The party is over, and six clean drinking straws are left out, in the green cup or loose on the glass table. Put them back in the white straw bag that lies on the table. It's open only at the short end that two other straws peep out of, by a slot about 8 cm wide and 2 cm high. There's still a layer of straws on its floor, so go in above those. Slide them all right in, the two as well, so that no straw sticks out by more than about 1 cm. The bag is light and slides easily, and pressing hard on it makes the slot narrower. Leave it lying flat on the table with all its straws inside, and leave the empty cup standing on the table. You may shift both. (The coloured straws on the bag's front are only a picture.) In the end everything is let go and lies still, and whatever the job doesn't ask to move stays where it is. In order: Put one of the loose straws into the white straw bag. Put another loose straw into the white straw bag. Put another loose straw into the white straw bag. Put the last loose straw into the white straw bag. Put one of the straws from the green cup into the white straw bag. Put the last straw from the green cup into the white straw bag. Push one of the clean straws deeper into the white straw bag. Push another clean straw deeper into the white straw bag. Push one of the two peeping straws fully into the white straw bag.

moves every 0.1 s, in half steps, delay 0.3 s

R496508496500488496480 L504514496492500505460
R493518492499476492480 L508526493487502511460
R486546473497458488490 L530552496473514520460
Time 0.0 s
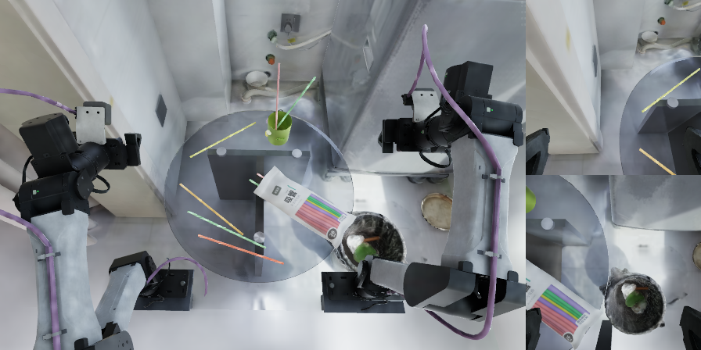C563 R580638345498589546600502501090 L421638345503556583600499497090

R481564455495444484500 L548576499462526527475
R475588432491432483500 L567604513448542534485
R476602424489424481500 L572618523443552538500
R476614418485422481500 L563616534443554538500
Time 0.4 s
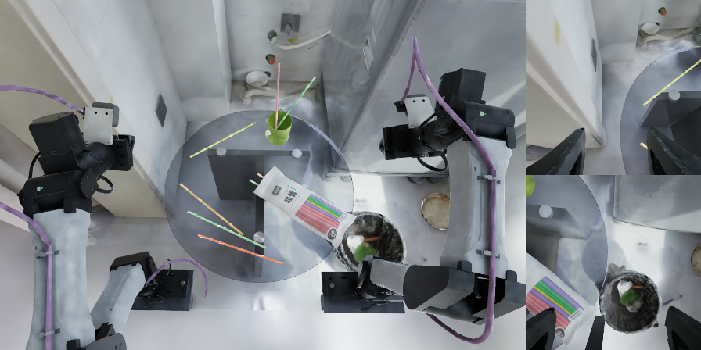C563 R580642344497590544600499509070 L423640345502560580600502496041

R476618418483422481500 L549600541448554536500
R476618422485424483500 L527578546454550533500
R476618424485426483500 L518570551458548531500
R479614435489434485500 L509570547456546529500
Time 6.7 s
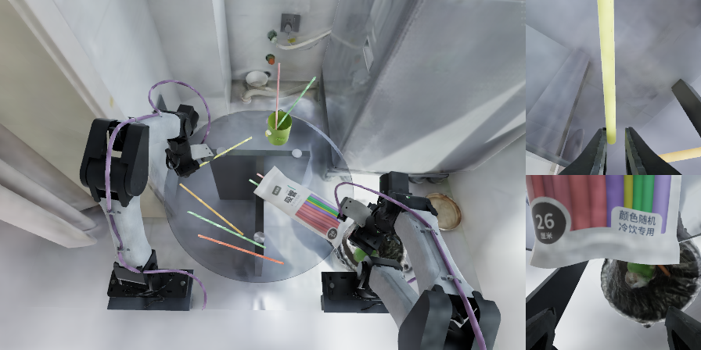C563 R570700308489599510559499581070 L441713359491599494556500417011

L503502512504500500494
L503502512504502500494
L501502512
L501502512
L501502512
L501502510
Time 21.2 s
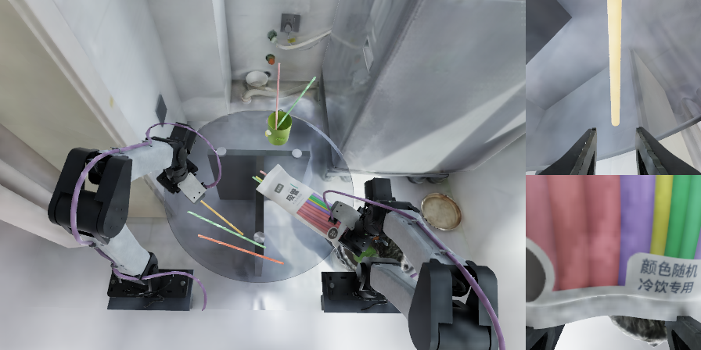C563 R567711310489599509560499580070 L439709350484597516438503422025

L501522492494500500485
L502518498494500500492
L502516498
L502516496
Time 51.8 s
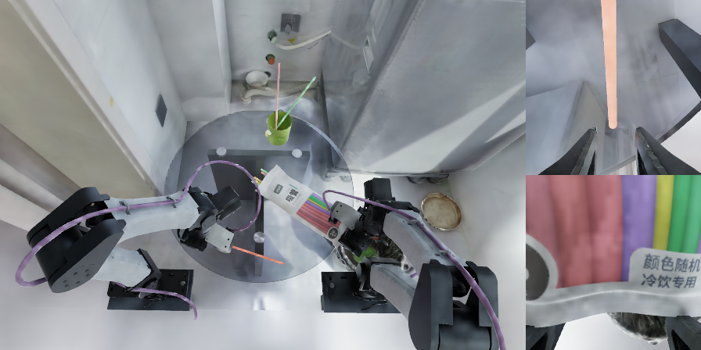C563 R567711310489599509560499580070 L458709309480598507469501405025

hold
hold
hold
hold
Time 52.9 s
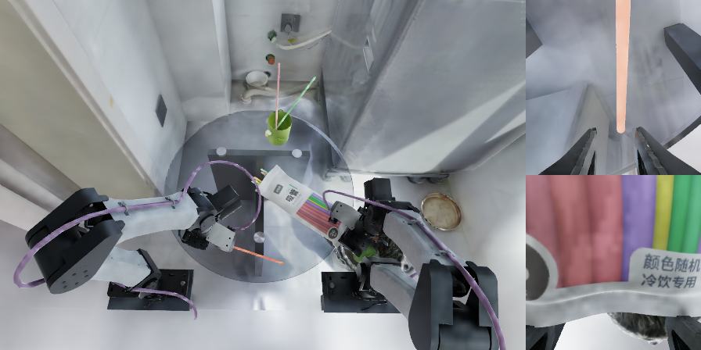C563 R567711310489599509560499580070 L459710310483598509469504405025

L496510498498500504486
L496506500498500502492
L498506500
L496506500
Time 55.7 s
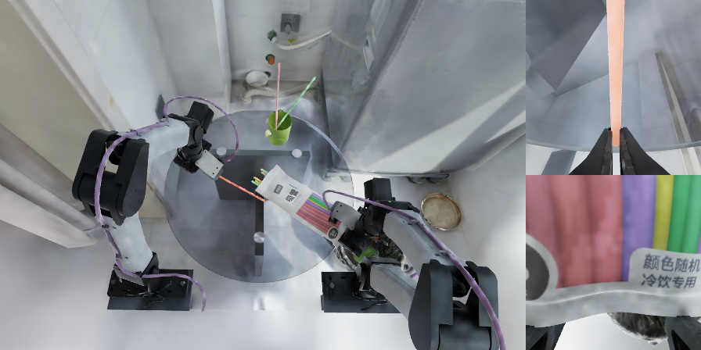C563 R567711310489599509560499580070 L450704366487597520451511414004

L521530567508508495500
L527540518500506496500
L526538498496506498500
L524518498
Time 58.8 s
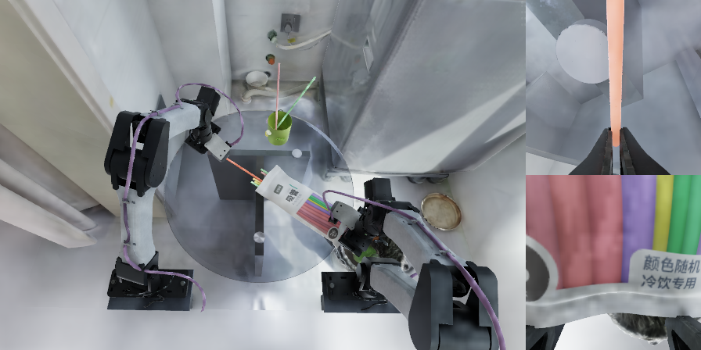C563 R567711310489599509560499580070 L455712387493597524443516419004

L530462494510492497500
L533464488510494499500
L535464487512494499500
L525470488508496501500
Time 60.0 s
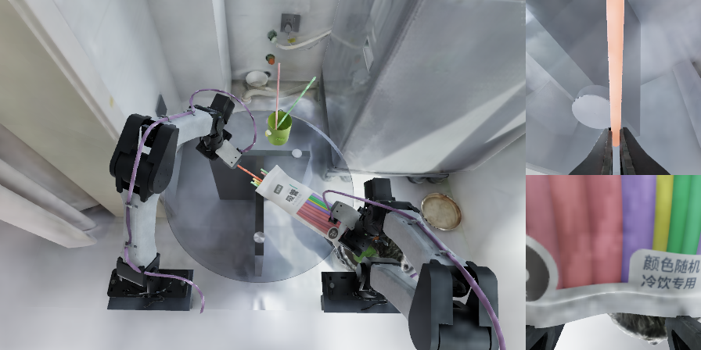C563 R567711310489599509560499580070 L464712381493597523443515419004

L499476508506496500500
L498488504
hold
hold
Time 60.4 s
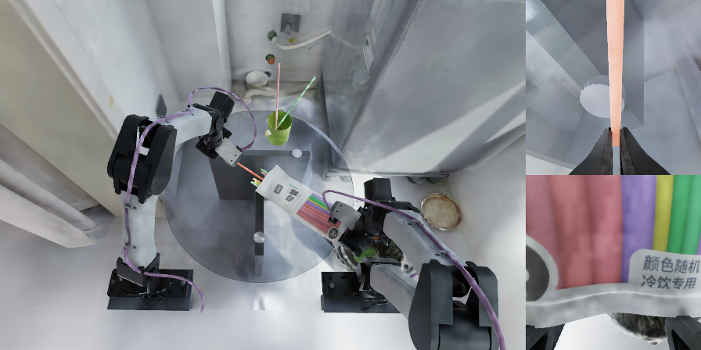C563 R567711310489599509560499580070 L464710382493596525444517419004

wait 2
L503504490496498500500
L507504481494494502500
L521508464490492505500
L537510451488490507500
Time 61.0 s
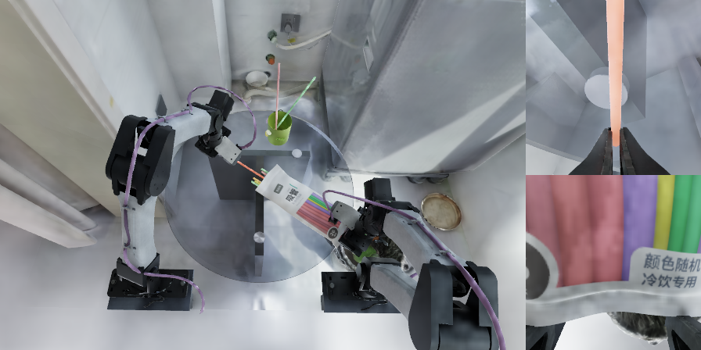C563 R567711310489599509560499580070 L464708383492596527445519419004

L560512438485492509500
L569512429483490511500
L577510428483492511500
L579518424479490512500
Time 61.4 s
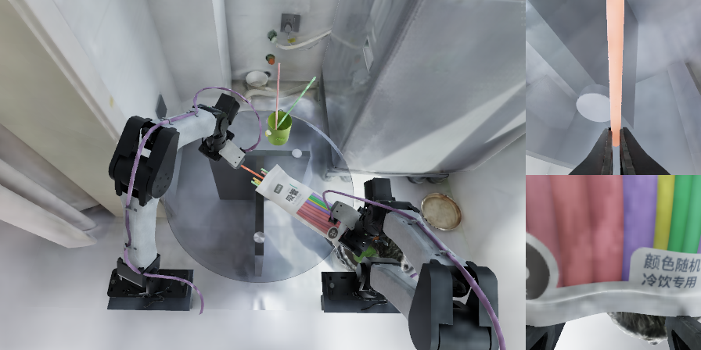C563 R567711310489599509560499580070 L467709378490597523447514416004

L579526422479492514500
L577526422479494514500
L571524433481496511500
L564522447484498507500
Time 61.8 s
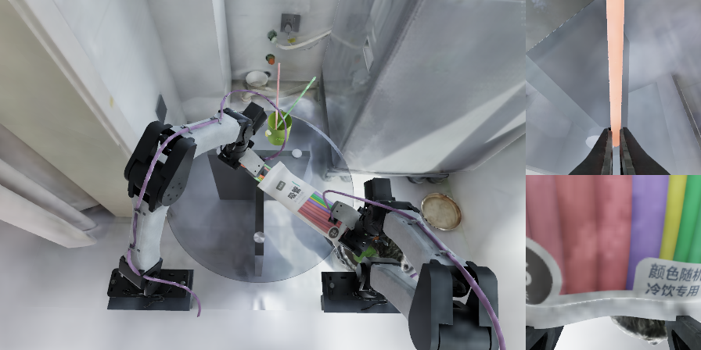C563 R567711310489599509560499580070 L482707369486597519448509415004

L548522466488500505500
L534524477490502503500
L519524485490502503500
L509526487492500503500
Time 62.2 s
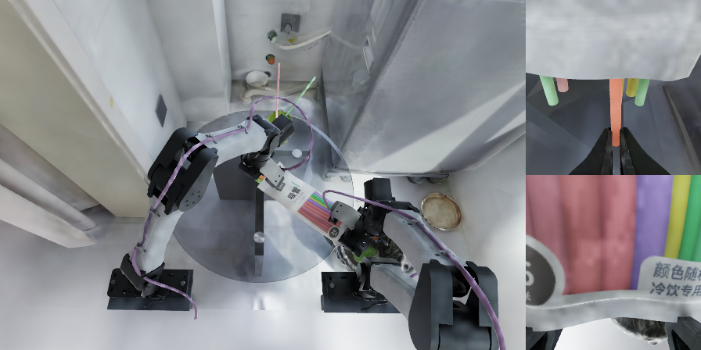C563 R567711310489599509560499580070 L495707361484598515447504415004

L503526488490500503514
L503526486490500503509
L503526488492502503500
L501526488492502505500
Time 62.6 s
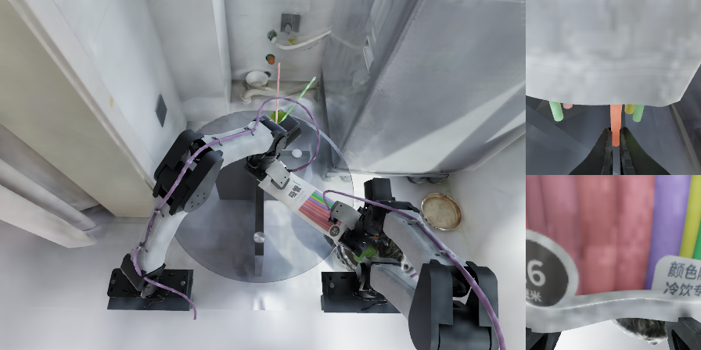C563 R567711310489599509560499580070 L499707360484598515447504415007

L499524488492502505500
L499516492494502502500
L500504496
L492484503498500498500
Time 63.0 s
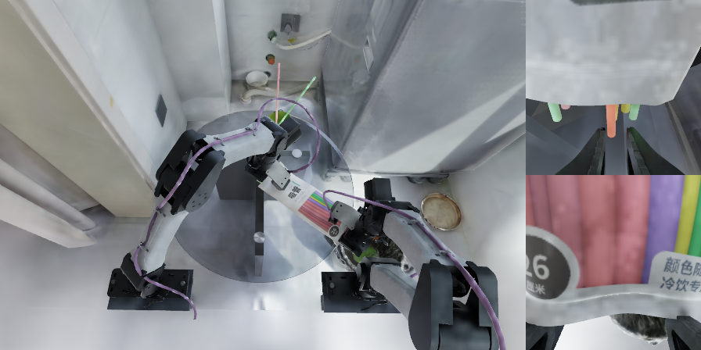C563 R567711310489599509560499580070 L499709359483598513447502415013

L483468509498500496500
L486446525499482480512
L491426543499464462512
L505396570504440440507
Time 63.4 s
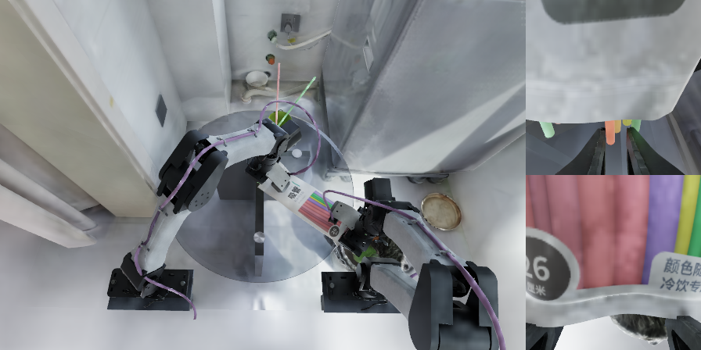C563 R567711310489599509560499580070 L499710358483598510447499415013

L522374589509424425500
L535362596512418417500
L543364597514418415500
L539364599514418413500
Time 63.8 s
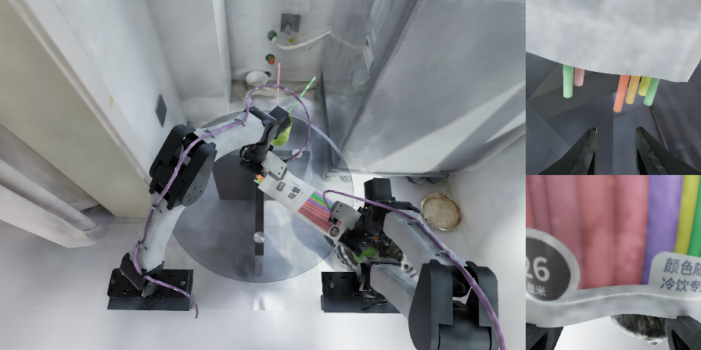C563 R567711310489599509560499580070 L496705363496600505464503407025

L538360606516418413500
L532352610518418410500
L526346610518418410500
L518346605518418410500
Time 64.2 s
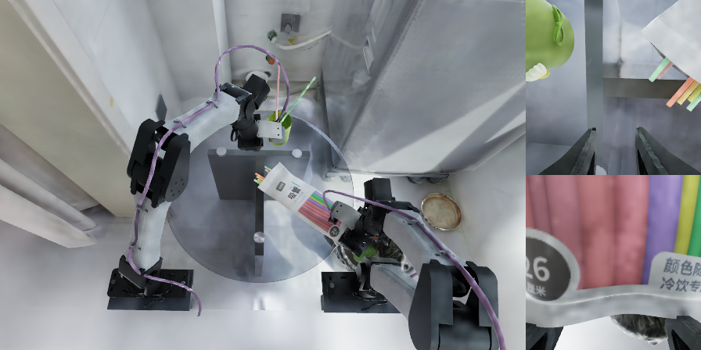C563 R567711310489599509560499580070 L499690376527595513508511401025

L514346603516418411500
L507346600516416411500
L501342600518416410500
L495346593518418414500
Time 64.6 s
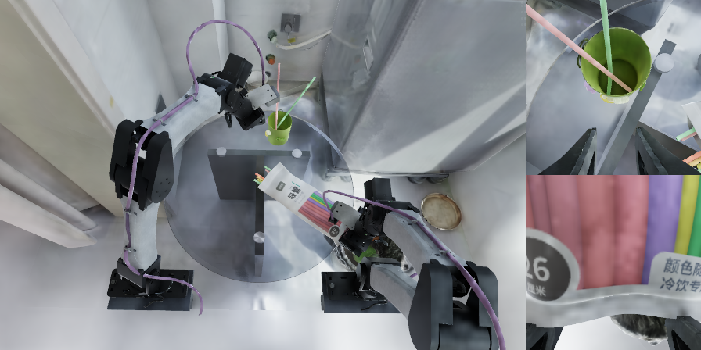C563 R567711310489599509560499580070 L501675390550580533551503414025

L489350591520420418500
L498382588520436438500
L512414583519452457500
L519442569518474475500
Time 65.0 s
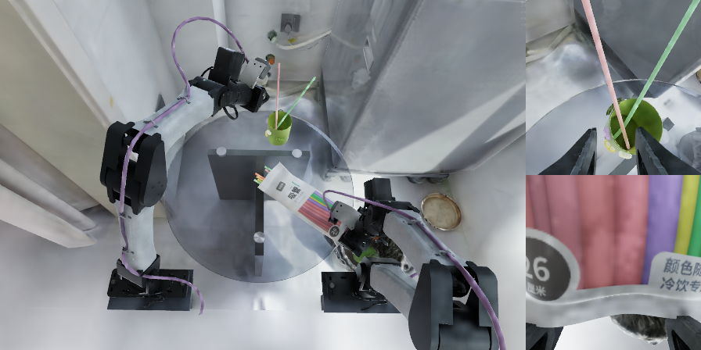C563 R567711310489599509560499580070 L503663402557561555578480441025

L526470556517490489500
L515484535514496495500
L504478526514496497500
L499466520516496497500
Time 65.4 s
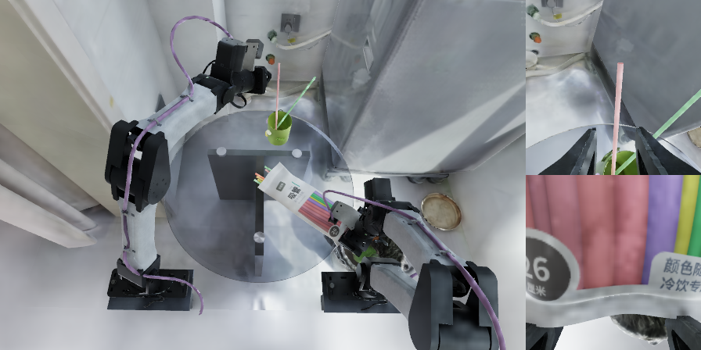C563 R567711310489599509560499580070 L505656411554550568584466458025

L499460518516496495500
L499462518516496495500
L497464518516496497500
L499464516516496495500
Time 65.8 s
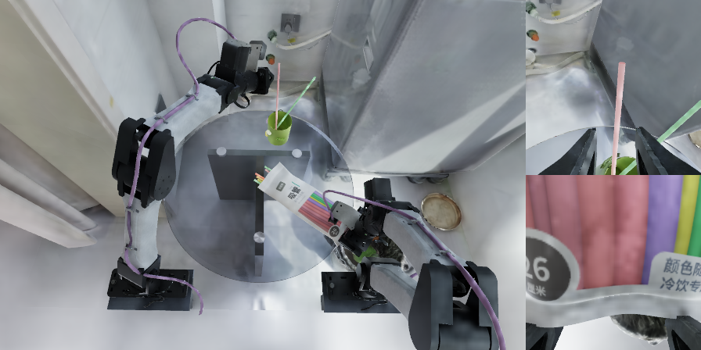C563 R567711310489599509560499580070 L506658413554550568584466458025

L499468514514496495500
L499476510510498497500
L498484504506498500500
L498490500
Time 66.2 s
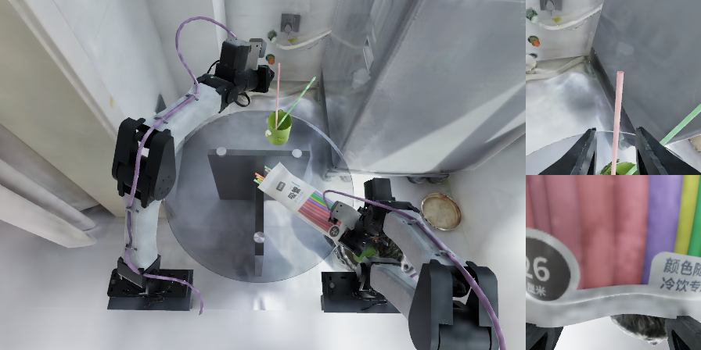C563 R567711310489599509560499580070 L506656414554548570584466458025

L500494500
L500494498
L500494498
L500496498
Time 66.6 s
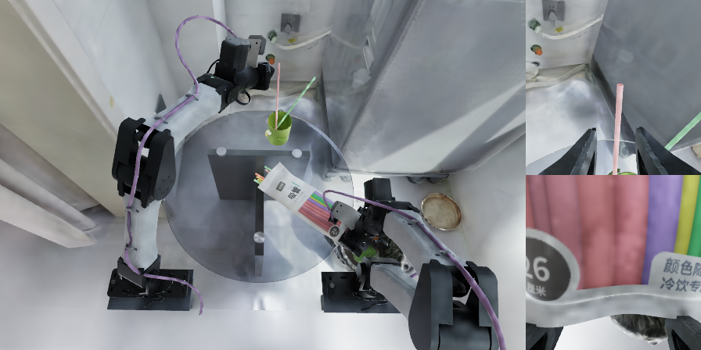C563 R567711310489599509560499580070 L506655415553545572585467458025

L500496496
L500496496
L500498496
L500498496
L500498498
L500498498
L500498496
L500498498
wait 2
L506506506500502502500
L515514515500504506500
L528526530503504508500
L541550545501504510500
L542584549495504510500
L537604545487502511500
L525594534487500509500
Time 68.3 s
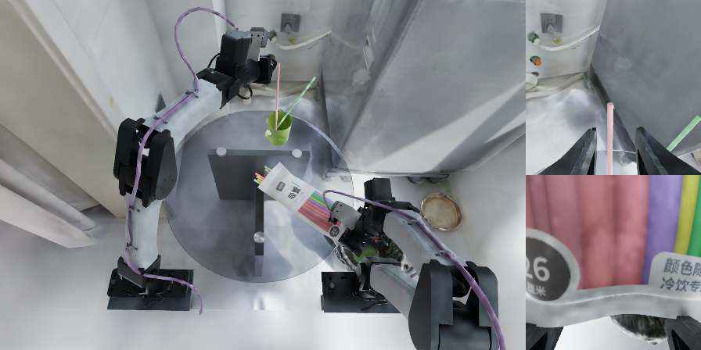C563 R567711310489599509560499580070 L508649417554542573584468456025

L516568529492500507500
L509550517494500504485
L507546514494500504485
L505552510492500505492
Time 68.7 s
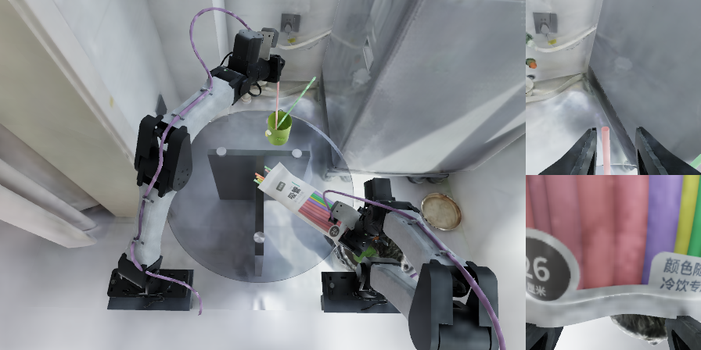C563 R567711310489599509560499580070 L514655424555542572584470454025

L503558510492500505500
L503564508490500507500
L503564508490500507500
L503556508492500505494
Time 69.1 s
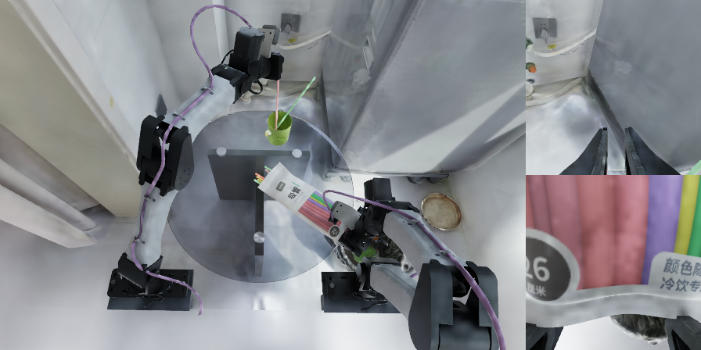C563 R567711310489599509560499580070 L515653425555541573584470454011

L500536504494500504494
L500508500
L500492500
L500488500
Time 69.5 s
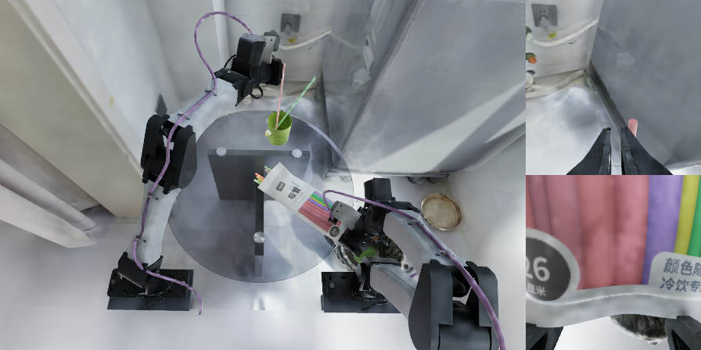C563 R567711310489599509560499580070 L515661426554545571584471455003

L500488500
L498478502504500498500
L496468502504498496505
L489418509515494489505
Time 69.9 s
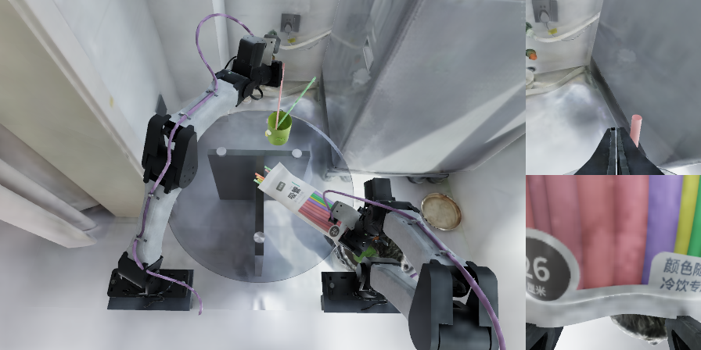C563 R567711310489599509560499580070 L515662426553546571585471455000

L483372511527492482500
L462320495544486469500
L442266476561482457500
L424252443567478453500
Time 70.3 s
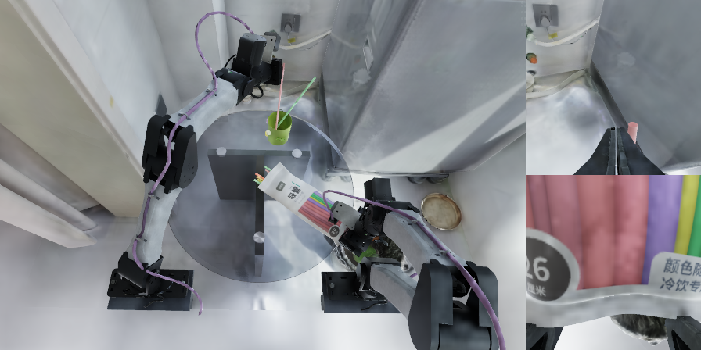C563 R567711310489599509560499580070 L515660426553544572585471455001

L413256430569478451500
L408322422551476458500
L410388422534476465500
L407482441492472478500
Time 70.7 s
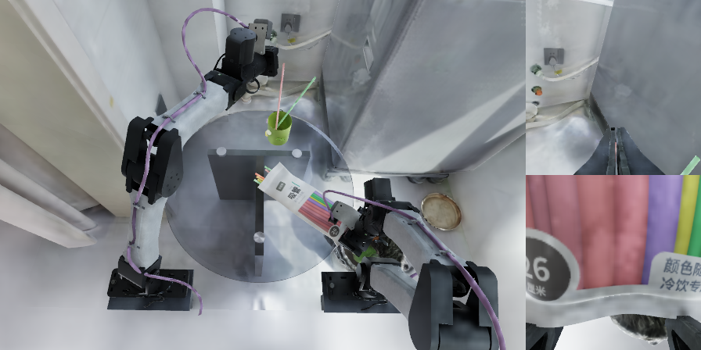C563 R567711310489599509560499580070 L511643422553527580584471454001

L405548457457468487500
L387584468427460489500
L367614468405452493500
L357614466401448491500
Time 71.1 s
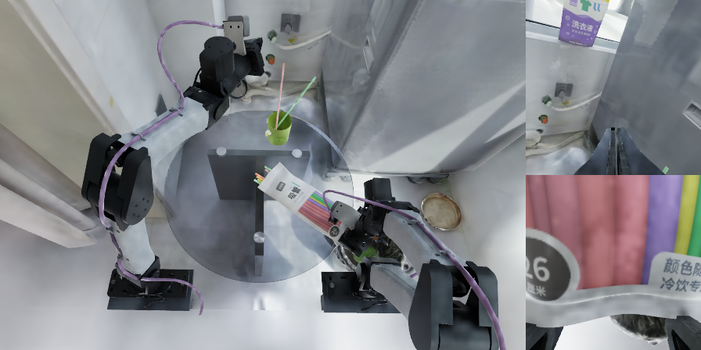C563 R567711310489599509560499580070 L498626410545507589585465460001

L359594466407444489500
L373596467419446486500
L390616472425448485500
L406664473423452488500
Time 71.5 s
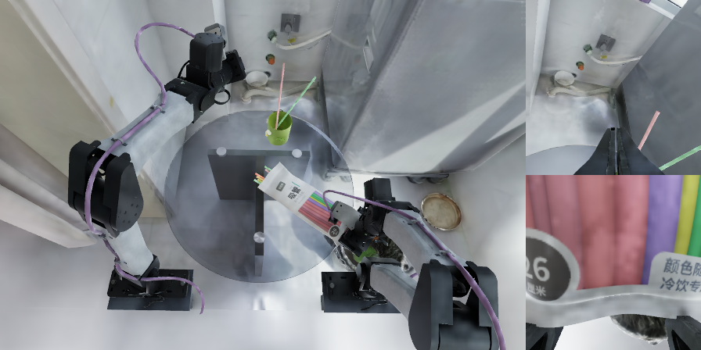C563 R567711310489599509560499580070 L481638407527542587589454495001

L416690470421456488500
L417690462421456490500
L421674458423458490500
L423660463427458489500
